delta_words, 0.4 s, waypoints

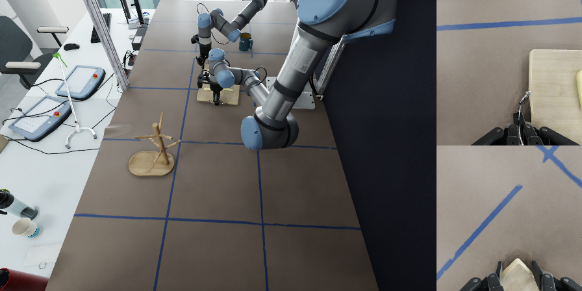R -78 978 1332, 0 100 1, 77 0 64, 54. L -9 973 985, 0 100 -1, 9 1 100, 6. Camera 999, 0 82 58, 100 0 0

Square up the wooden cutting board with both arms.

R up 3 near 15 ccw 1 close 38 L right 5 up 1 near 3 tipaway 1 ccw 1 close 6
